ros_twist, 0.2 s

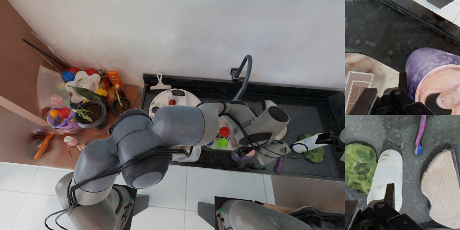R 311 -612 287, 16 -6 -98, 33 94 0, 75. L 287 -335 140, -15 -9 -99, -51 86 0, 66. Camera 66 18 949, 44 5 -90, 10 -99 0

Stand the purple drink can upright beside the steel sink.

right_twist: {linear: {x: 0.000, y: 0.000, z: 0.000}, angular: {x: 0.00, y: 0.00, z: 0.00}}
right_gripper: {position: 0.075}
left_twist: {linear: {x: -0.001, y: 0.003, z: 0.004}, angular: {x: 0.00, y: 0.00, z: 0.00}}
left_gripper: {position: 0.067}
